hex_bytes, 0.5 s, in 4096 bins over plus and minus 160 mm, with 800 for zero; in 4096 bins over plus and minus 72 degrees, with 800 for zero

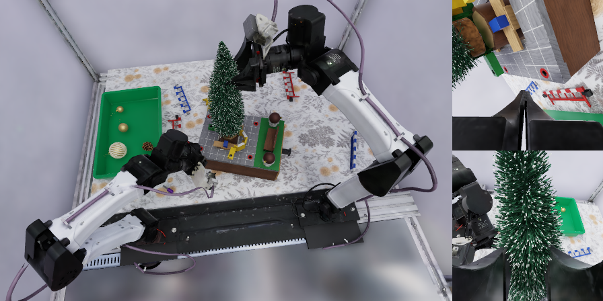R -9 458 433, -99 11 -11, -13 -14 98, 33. L -108 726 386, 53 69 50, -51 73 -46, 0. Camera 881, -2 89 46, 100 2 0

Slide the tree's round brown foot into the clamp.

7FC81A7F37F07F480EFFF800800800800800800FFF
